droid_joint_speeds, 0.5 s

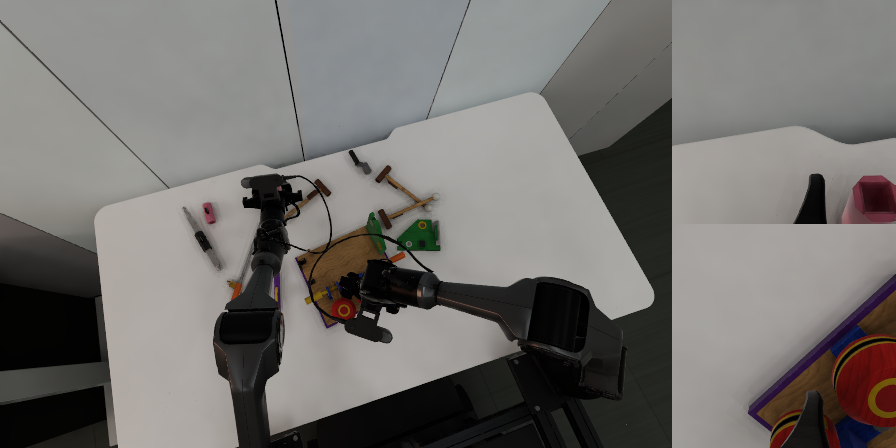R joints 46 131 -87 -3 53 -88, 261 15 91, 3 1 -100, 61 79 3, 72. L joints -23 151 -96 -19 -20 14, 620 143 54, 86 -17 -49, -19 -98 0, 45. Camera 197 119 916, 29 -10 -95, -33 -94 0

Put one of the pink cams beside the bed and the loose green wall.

[0.00, 0.00, 0.00, 0.00, 0.00, 0.00, 0.28, 0.00, 0.00, 0.01, 0.01, 0.00, -0.01, 1.00]
